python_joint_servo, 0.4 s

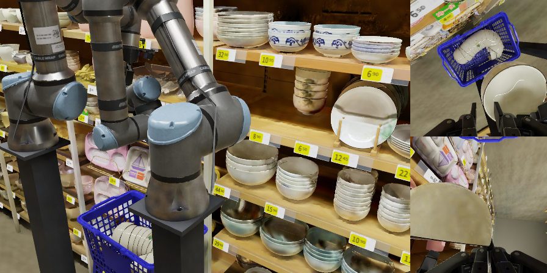R joints -10 -130 -140 64 86 172, 250 212 67, 23 86 -45, -97 18 -15, 4. L joints -78 -86 -125 -73 92 43, 357 254 109, -25 -3 -97, -50 -85 15, 29. Camera -569 -807 485, 75 55 -38, 59 -80 0
right.servo_j([-0.182, -2.277, -2.449, 1.116, 1.494, 3.002])
right.gripper.move(0.004)
left.servo_j([-1.361, -1.497, -2.178, -1.283, 1.599, 0.753])
left.gripper.move(0.029)

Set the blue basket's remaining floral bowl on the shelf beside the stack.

right.servo_j([-0.255, -2.229, -2.491, 1.100, 1.527, 3.012])
right.gripper.move(0.000)
left.servo_j([-1.362, -1.494, -2.178, -1.283, 1.598, 0.752])
left.gripper.move(0.028)
